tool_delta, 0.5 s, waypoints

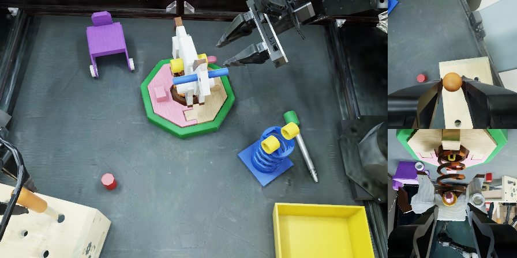R 89 543 441, -85 49 -21, 27 4 -96, 40. L -202 433 105, 50 85 -18, -36 2 -93, 19. Camera 699, 4 90 44, 100 -5 0

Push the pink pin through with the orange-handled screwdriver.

R500501501500500500501 L492498511500499499481
